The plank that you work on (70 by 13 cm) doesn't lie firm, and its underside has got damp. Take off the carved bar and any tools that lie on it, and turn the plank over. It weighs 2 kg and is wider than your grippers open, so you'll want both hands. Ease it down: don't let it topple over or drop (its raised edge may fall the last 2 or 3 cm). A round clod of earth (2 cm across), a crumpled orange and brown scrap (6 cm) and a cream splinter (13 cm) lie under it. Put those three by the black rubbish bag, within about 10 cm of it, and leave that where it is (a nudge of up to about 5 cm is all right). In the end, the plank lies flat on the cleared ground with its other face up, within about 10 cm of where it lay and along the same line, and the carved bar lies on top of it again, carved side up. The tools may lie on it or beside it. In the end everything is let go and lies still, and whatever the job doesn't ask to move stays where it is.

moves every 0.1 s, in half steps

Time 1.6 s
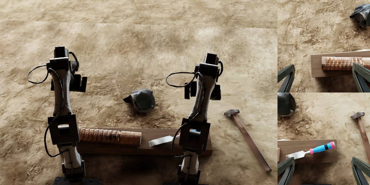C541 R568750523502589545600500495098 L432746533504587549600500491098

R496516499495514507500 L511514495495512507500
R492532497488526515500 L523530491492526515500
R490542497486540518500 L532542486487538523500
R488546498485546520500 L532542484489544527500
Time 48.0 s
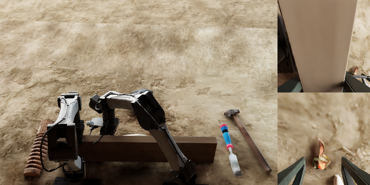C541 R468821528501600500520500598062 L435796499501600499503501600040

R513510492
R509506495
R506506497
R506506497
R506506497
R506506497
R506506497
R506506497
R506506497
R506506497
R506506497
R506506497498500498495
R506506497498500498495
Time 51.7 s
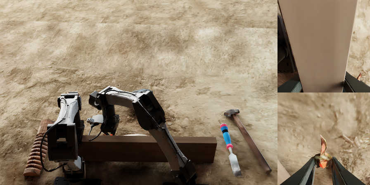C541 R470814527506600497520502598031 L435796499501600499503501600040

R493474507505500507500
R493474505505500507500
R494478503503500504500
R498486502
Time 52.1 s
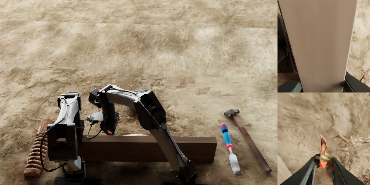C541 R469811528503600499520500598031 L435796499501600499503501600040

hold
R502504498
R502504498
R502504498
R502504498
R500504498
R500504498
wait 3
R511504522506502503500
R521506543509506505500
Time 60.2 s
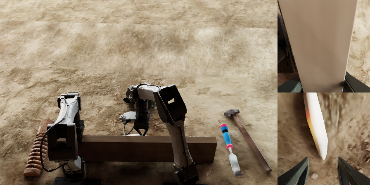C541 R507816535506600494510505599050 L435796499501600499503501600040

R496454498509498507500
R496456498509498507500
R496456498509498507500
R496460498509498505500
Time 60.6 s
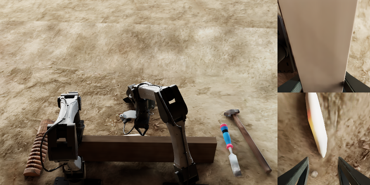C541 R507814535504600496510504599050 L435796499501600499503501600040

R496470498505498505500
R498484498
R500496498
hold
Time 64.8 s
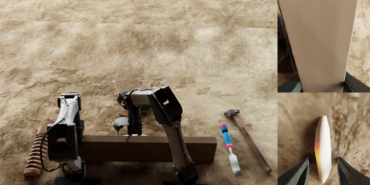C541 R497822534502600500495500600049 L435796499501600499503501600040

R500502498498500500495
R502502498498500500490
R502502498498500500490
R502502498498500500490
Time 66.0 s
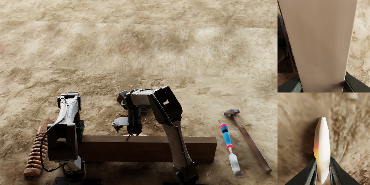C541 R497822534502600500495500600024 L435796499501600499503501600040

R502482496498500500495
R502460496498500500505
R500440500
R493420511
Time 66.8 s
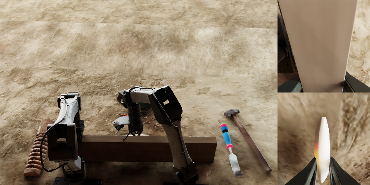C541 R499818530507600493495507600024 L435796499501600499503501600040

R483448526515500510500
R483450526515500510500
R487458521513500510500
R490464515509500507500
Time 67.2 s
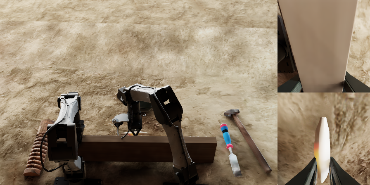C541 R498815532505600496495504600024 L435796499501600499503501600040

R495472509507500505500
R498486504
hold
hold
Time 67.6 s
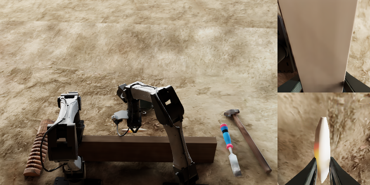C541 R497812534502600500495500600024 L435796499501600499503501600040

R502502498
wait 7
R512502520502500500500
R521502541506498501500
R530502564510494501500
R538504579512492500500
R539512588512490498500
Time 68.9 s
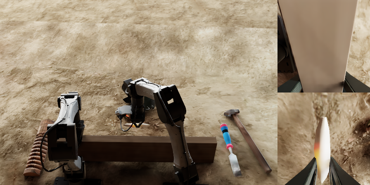C541 R501809542499600505495495600024 L435796499501600499503501600040

R540522586511488495500
R538534579509488495500
R535540571509488493500
R529540556507490493500
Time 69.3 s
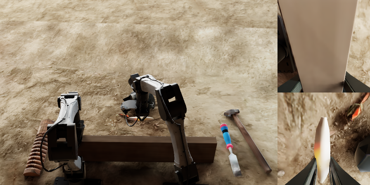C541 R505810554498599511492489599024 L435796499501600499503501600040

R521546541503492492500
R516548530501494494500
R513550526501494494500
R514548520499496494500
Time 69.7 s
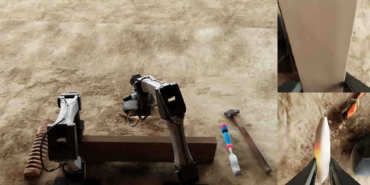C541 R506814558498599514490486599024 L435796499501600499503501600040

R514546514497498494500
R515548512497498494500
R515548512497498494500
R515548508497498494500
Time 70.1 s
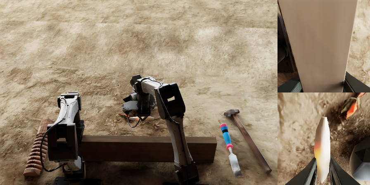C541 R506816559498599514489486598024 L435796499501600499503501600040

R515550506495500493500
R516546502495500493500
R516544500495500493500
R516540498495500493500
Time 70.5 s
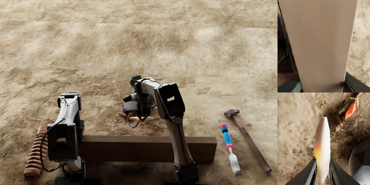C541 R506817560497599515489485598024 L435796499501600499503501600040

R517540496493500493500
R519540496493500493500
R519540496493500493500
R515534496495500493500
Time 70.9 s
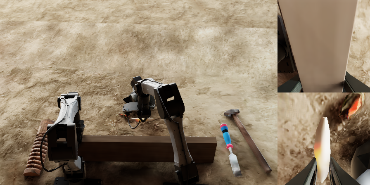C541 R507819560498599514489486598024 L435796499501600499503501600040

R511524493497500496500
R505512495
R502504498
hold
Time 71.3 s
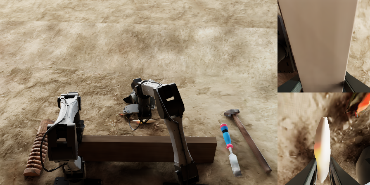C541 R508822560500599513489487599024 L435796499501600499503501600040

hold
hold
R500500500500500500520
R500500500500500500520
R500500500500500500512
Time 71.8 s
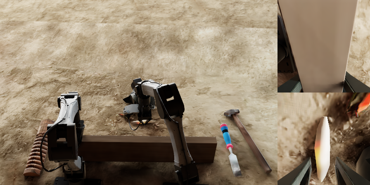C541 R508822560500599513488488599043 L435796499501600499503501600040

hold
R501476496
R501452494
R506428485500500500500
R506406485504500502500
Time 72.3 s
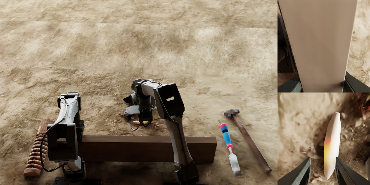C541 R510821555504600506488495599043 L435796499501600499503501600040

R511404475505500505500
R516410466509500507500
R529432447505500507500
R537458428498500504500
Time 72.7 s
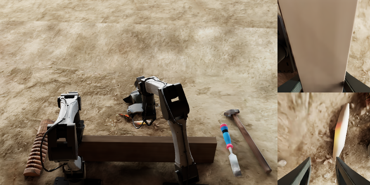C541 R515812548504600505489495599043 L435796499501600499503501600040

R536472426494498503500
R531474429495498505500
R516472452499498506500
R511470459499498508500
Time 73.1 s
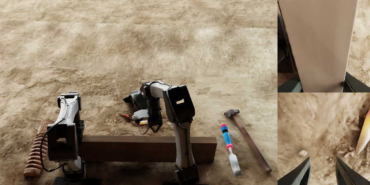C541 R521812537506600500489501599043 L435796499501600499503501600040

R509472463499500508500
R511474463499500508500
R508474467501500508500
R501474476503498508500
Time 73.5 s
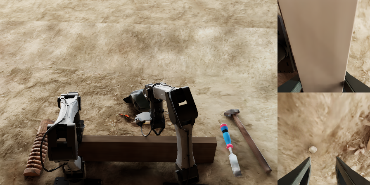C541 R524812532505600498489503599043 L435796499501600499503501600040

R499476480503498508500
R498476482503500508500
R500476482505500507500
R500476482505500507500
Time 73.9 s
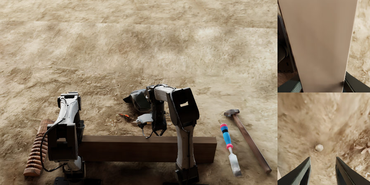C541 R525812529506600496489504599043 L435796499501600499503501600040

R500476482505500507500
R500478486505500507500
R497478492505500507500
R494478497507500507500
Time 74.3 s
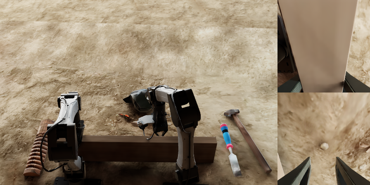C541 R526812526506600496489505599043 L435796499501600499503501600040

R492478499507500507500
R492478501507500507500
R492478501507500507500
R492478501505500507500
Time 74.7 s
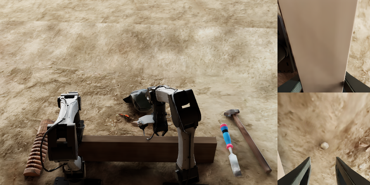C541 R526811526505600497489503599043 L435796499501600499503501600040

R492482501505500507500
R494490499
R496496499
hold
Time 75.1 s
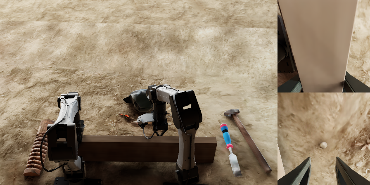C541 R526809527503600499489501599043 L435796499501600499503501600040

hold
hold
hold
R500522500
R500540500
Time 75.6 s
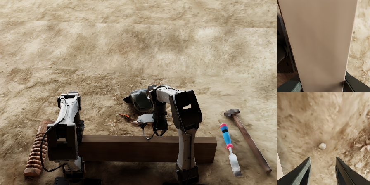C541 R525810527502600501489499599043 L435796499501600499503501600040

R502540496
R503540494494498497500
R502542496494500497500
R503546494492500497500
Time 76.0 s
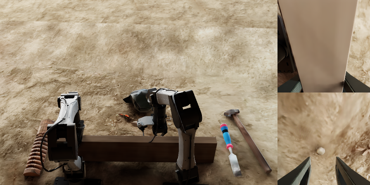C541 R525814528501600502488498599043 L435796499501600499503501600040

R505544493492500497500
R505536493492500497500
R503534494492500497500
R503534494492500497500
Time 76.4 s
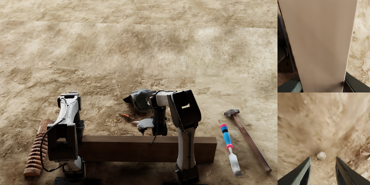C541 R525818528501600502488498599043 L435796499501600499503501600040

R503536494492500497500
R505534493492500497500
R505528493494500497500
R505522493494500497500
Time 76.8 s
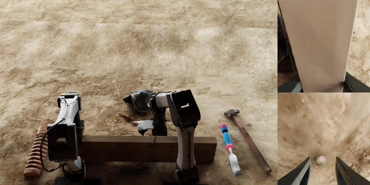C541 R525820527501600502488499599043 L435796499501600499503501600040

R505518495492500497500
R502516496494500497500
R502516496494500497500
R502516496494500497500
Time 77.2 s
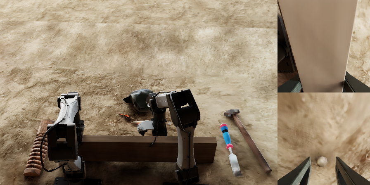C541 R525821527502600500488500599043 L435796499501600499503501600040

R502512498
R502506500
R502504500
R502504500
R502504500
R502504500
R502504500
R502504500
R502504500
R502504500
R500504500
R500504500498500500495
R502504500498500500495
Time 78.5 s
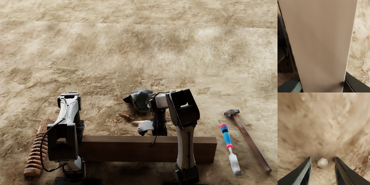C541 R525822527502600500488500599040 L435796499501600499503501600040

R500504500498500500490
R500504498498500500490
R501504496498500500490
R501504494498500500490
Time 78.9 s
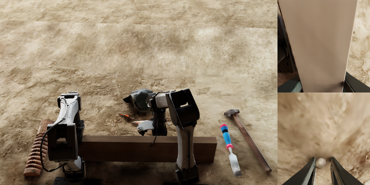C541 R525822528502600501488499599026 L435796499501600499503501600040

R501504494498500500490
R501504492498500500490
R501504492496500499490
R501504492496500499491
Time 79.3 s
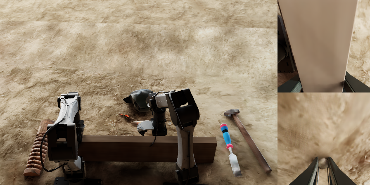C541 R525822528502600501488499599018 L435796499501600499503501600040

R501504492496500499495
R501504492496500499495
R501482492496500499495
R501460492498500500505
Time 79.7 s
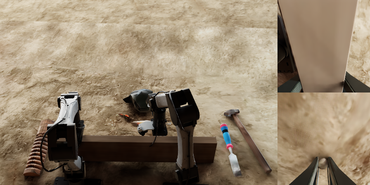C541 R526822525503600496488504599018 L435796499501600499503501600040

R498438504
R491418527514500504500
R485422542521500507500
R482434546525500509500
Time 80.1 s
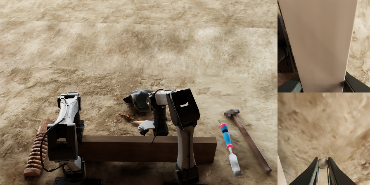C541 R527818522505599490488511599018 L435796499501600499503501600040

R485448540523500507500
R485452536521500507500
R487452539521500507500
R487452539521500507500
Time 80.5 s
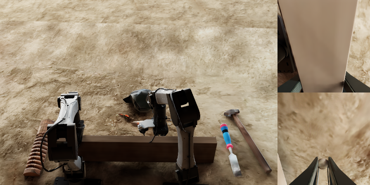C541 R527815524504600492488508599018 L435796499501600499503501600040

R490460531519500506500
R494476517512500503500
R497492508
R499498504
